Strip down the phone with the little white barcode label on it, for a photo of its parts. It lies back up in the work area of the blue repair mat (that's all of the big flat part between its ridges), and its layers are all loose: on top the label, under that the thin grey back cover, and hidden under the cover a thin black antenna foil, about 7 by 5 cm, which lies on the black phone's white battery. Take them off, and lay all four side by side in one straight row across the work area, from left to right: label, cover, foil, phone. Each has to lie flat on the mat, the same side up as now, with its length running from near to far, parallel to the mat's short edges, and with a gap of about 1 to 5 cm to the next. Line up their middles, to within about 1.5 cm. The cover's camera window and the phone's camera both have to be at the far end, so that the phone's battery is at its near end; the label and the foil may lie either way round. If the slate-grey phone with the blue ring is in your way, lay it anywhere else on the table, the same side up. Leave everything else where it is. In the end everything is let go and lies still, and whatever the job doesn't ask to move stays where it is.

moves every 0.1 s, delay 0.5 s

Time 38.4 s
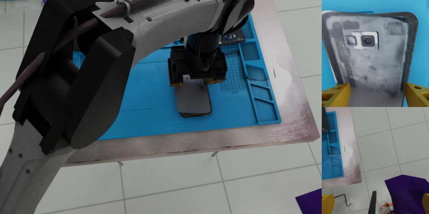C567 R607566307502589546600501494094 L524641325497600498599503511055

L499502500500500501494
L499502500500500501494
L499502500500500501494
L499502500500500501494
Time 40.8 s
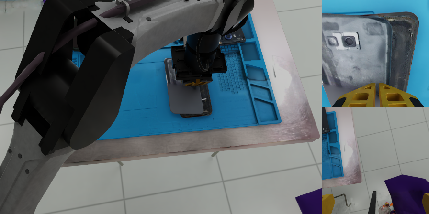C567 R607566307502589546600501494094 L524641325497600498599503511001

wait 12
L500498500
L500495500
L502486502502500498500
L504477504504500496500
L504474504504500495500
L504471504505500495500
L500472503504500496500
L497474503503499497500
L497476503503499497500
L495478504503499497540
L495478504503500497540
L495477504503500497540
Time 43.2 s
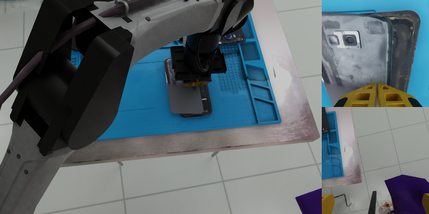C567 R607566307502589546600501494094 L523640325497600498599503511000

L495477504503500497540
L497477504503501497536
L498477504503501497517
L498477504503501497500
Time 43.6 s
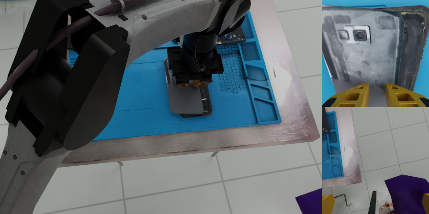C567 R607566307502589546600501494094 L521640324495600496599505512039

L500477505504501497500
L501477505504501496500
L502477506504501496500
L502477506504501496500
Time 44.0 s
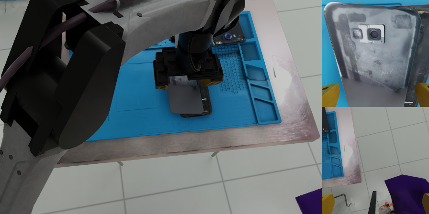C567 R607566307502589546600501494094 L519640324494600495599506513082

L503477507504501496500
L503476506505501496500
L504479507505501496500
L504485505504500497500
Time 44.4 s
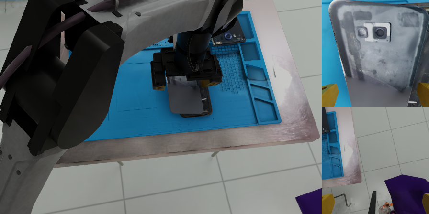C567 R607566307502589546600501494094 L518641323493600494599507513084

L503494504
L502500503
L502500503
L501501502
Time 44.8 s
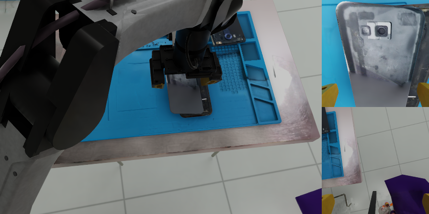C567 R607566307502589546600501494094 L518637324495600496599506513084

L501502502
L500502501
L500502500
L499503500
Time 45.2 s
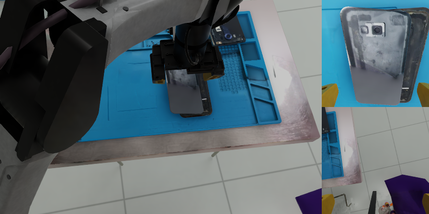C567 R607566307502589546600501494094 L518634324497600498599503512084

L499504499
L499504499
L499504499
L498505498
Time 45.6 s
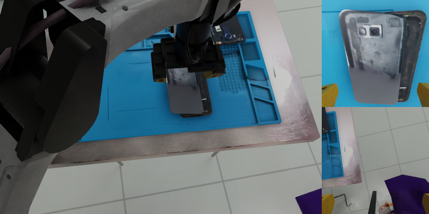C567 R607566307502589546600501494094 L519634325498600499599502512084

L498507498
L496513497
L496518496
L495519495
L495518495497500502500
L496517495
L496519495
L495521494497500502500
L495520494497500502500
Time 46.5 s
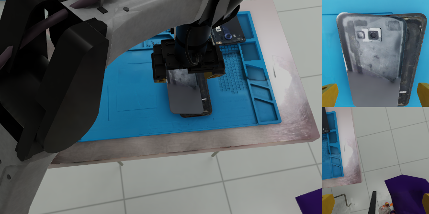C567 R607566307502589546600501494094 L519636325498600500599502512084

L494520494497500502500
L495519494497500502500
L495517494496500503500
L495515494497500502500
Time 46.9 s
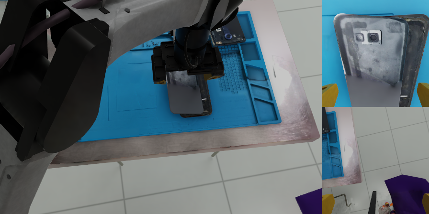C567 R607566307502589546600501494094 L519637326499600500599501512084

L496514494497500502500
L496513494497500502500
L496512494497500502500
L496511495497500502500
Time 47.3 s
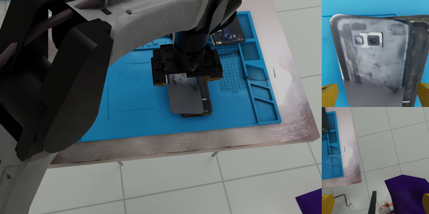C567 R607566307502589546600501494094 L519639326499600501599501513084

L497508496
L499504498
L499503498
L499503498
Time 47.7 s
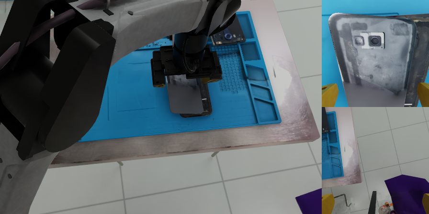C567 R607566307502589546600501494094 L518640325498600500599502513084

L499503498
L499503498
L499503498
L499503499
L499503499
L499503499
L499503499
L499503499
L499503499500500501495
L499502499500500500495
L499502499500500501494
L497502499500500502494
L497502499500500502494
L497502499500500502494
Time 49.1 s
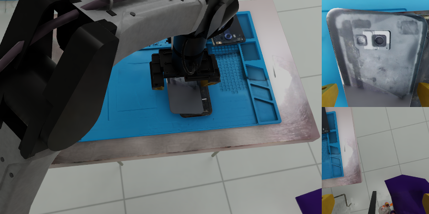C567 R607566307502589546600501494094 L518642324497600498599503513083

L497502499500500502494
L497502500501500502494
L497502500501500502494
L497502500500500502495
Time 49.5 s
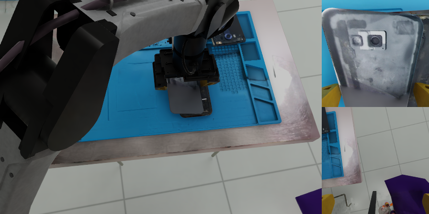C567 R607566307502589546600501494094 L519642324499600498599501513074

L496502499500500502507
L497498500
L498495501502500501500
L500482503504500499500
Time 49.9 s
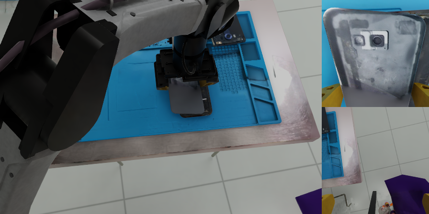C567 R607566307502589546600501494094 L519642324499600498599501513071

L501470504506500497500
L501460505508500495500
L501451507509500493500
L489450507510500492500
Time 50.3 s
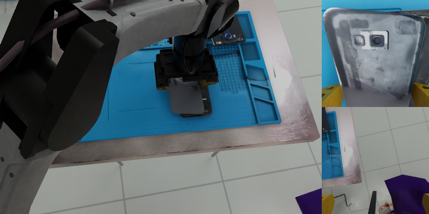C567 R607566307502589546600501494094 L519642324499600498599501513071

L478451509511500491500
L481454511511501491500
L479459512511502491500
L477463509510503492500
L469464506510503493500
L481464510510503492500
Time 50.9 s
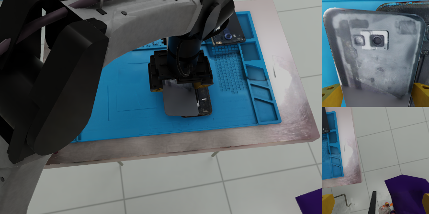C567 R607566307502589546600501494094 L512639322497600498599503514071

L481464510511503492500
L478466510511504492500
L469466508511503493500
L471470510510503493500
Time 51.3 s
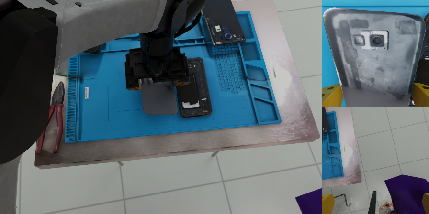C567 R607566307502589546600501494094 L500638322498600500599502515071

L476474509509504494500
L489486507506504496500
L498493506504504497500
L505494508503504497500
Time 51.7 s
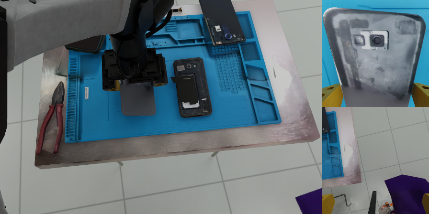C567 R607566307502589546600501494094 L491637322499600501599501515071

L506497508502503498500
L506499508502502498500
L506496509503501497500
L507493510504501497500
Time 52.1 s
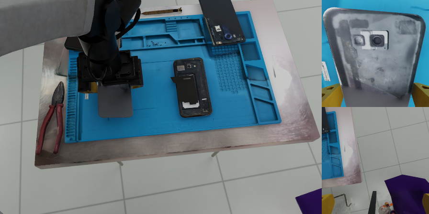C567 R607566307502589546600501494094 L480638321498600501599502514071

L507493510504501497500
L507494510504501497500
L506493510504501497500
L506496509503501498500
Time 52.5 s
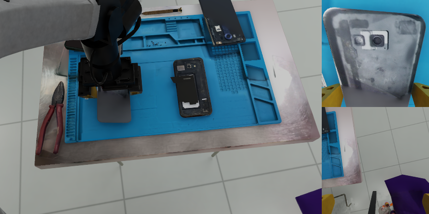C567 R607566307502589546600501494094 L480643319496600497599504513071

L506499509502501498500
L506499509502501498500
L506498509502501498500
L506498509502501498500
L506498509502501498500
L506498509502501498500
L506498509502501498500
L506498509502501498500
L506498509502501498500
L506498509503501498500
L506498509503501498500
L506499509502501498500
L506498509502501498500
L506498509503501498500
L506496509503501498500
L506495509502501498500
L506494509503501498500
L506494509503501498500
L506495509503501498500
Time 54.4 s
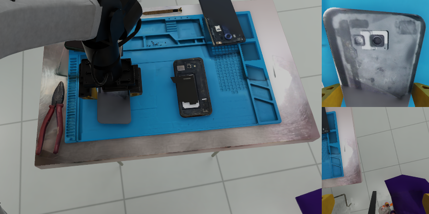C567 R607566307502589546600501494094 L479644319496600495599505512071

L506496509503501498500
L506496509503501498514
L506496509503501498509
L507496509503501497500
L509496510503501497500
L509496510503500497500
L509496510503500497500
L509496510504500497500
L509493511504500497500
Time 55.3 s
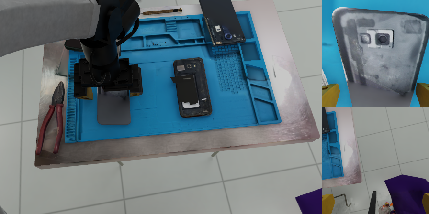C567 R607566307502589546600501494094 L478644319495600495599506512080

L509490511505501496500
L511480514508501495500
L512471516510500493500
L514466517511500492500
L515462518513500492500
L527462518512500492500
L538464517511500493500
L551467516509500494495
L557471516508499494495
L554477514506498495494
L553479512504497496494
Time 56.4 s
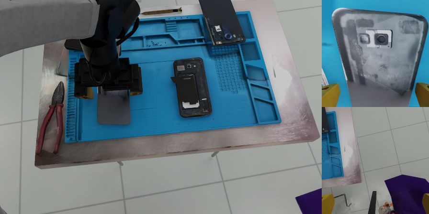C567 R607566307502589546600501494094 L479643319495600495599505512080

L554478512504497496494
L554477513505497495494
L542477512506497494494
L537476512506497494494
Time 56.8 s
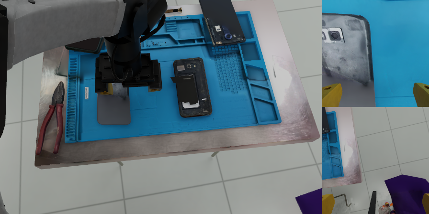C567 R607566307502589546600501494094 L491640320496600498599504510074

L534476511506497494494
L535477511506498494494
L533477509505498494500
L530477509505498494500
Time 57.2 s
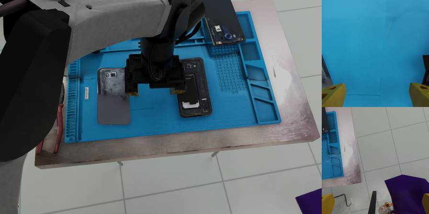C567 R607566307502589546600501494094 L504641319493600495599508510066

L527477510505499494500
L526477509505499493500
L523478508505499493500
L523478508505499493500
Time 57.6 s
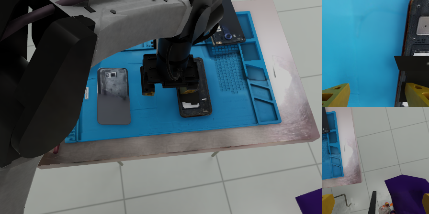C567 R607566307502589546600501494094 L510641320492600495599509512057

L524477507505500494500
L525478507505500494500
L522478507505500493500
L518478507505500493500
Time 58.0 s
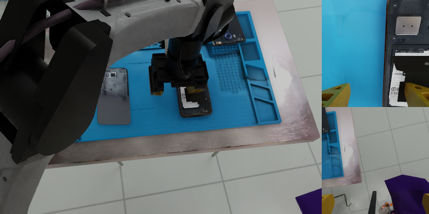C567 R607566307502589546600501494094 L514641320492599494599509513057

L516478507505500493500
L516478507505500493500
L516478507505500493500
L515479507504500494500
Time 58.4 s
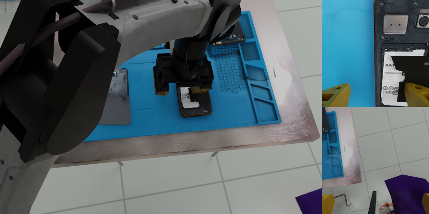C567 R607566307502589546600501494094 L516641320491599494599510513057

L511483504503500495500
L507487502502500496500
L502492500
L502492500
